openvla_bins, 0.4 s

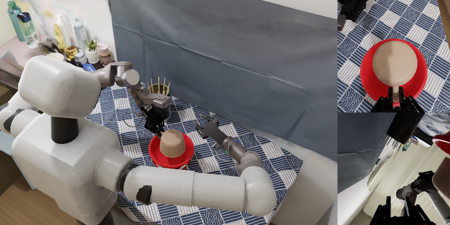R 116 28 1212, -67 -58 46, -66 75 -2, 29. L -32 81 1269, 45 83 33, -63 56 -53, 11. Camera 1154, 0 -68 -73

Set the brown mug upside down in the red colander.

128 128 128 128 128 128 106 128 131 131 130 128 129 0
